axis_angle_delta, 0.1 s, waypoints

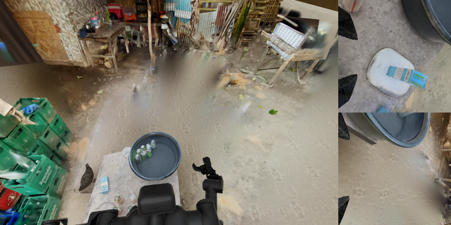R 481 -339 198, 78 21 -59, 26 -97 0, 95. L 132 144 150, 39 -42 -82, -74 -68 -1, 64. Camera -64 -55 1442, 68 -4 -73, -8 -100 -1

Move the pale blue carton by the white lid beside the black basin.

left position: 3.2 -7.0 1.7; rotation: -0.03 -0.05 -1.00 11.8; gripper: 6.3
